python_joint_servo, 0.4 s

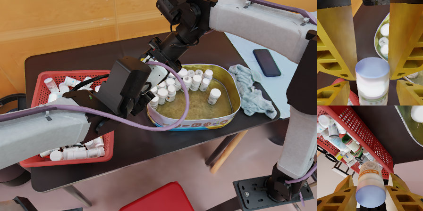R joints 32 114 100 -60 -40 74, 314 11 176, -16 65 -74, -64 -64 -43, 29. L joints -51 84 48 -1 -21 18, 303 33 159, 75 -34 -57, -63 -63 -45, 50. Camera -59 78 640, 50 -16 -85, -17 -98 8
right.servo_j([0.556, 1.995, 1.744, -1.046, -0.699, 1.298])
right.gripper.move(0.029)
left.servo_j([-0.884, 1.463, 0.836, -0.025, -0.367, 0.306])
left.gripper.move(0.050)

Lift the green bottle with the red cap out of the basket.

right.servo_j([0.496, 2.006, 1.792, -1.200, -0.642, 1.110])
right.gripper.move(0.014)
left.servo_j([-0.907, 1.359, 0.850, -0.250, -0.429, 0.179])
left.gripper.move(0.051)
